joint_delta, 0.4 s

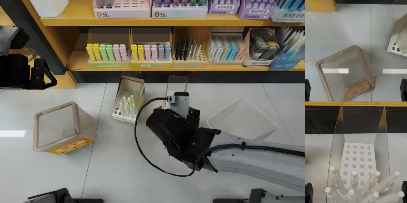R joints 56 87 44 -5 51 37, 301 -61 121, 88 -8 -46, -6 -100 6, 98. L joints 14 76 98 -84 6 10, 273 320 299, 47 0 -88, 2 -100 1, 98. Camera 25 20 581, 56 0 -83, 0 -100 0

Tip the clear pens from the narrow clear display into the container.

R532566383815608441501
